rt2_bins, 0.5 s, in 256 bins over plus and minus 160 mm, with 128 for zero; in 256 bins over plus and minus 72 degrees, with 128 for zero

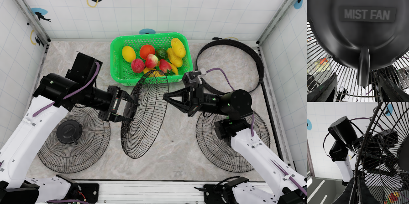R 256 -46 337, 9 99 13, 0 13 -99, 2. L 233 60 282, -6 -79 -61, 90 -31 31, 47. Camera -1 -5 857, 42 0 -91, 1 -100 0

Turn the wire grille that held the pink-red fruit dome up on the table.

0 128 127 128 128 128 128 255 128 127 127 129 128 128 121
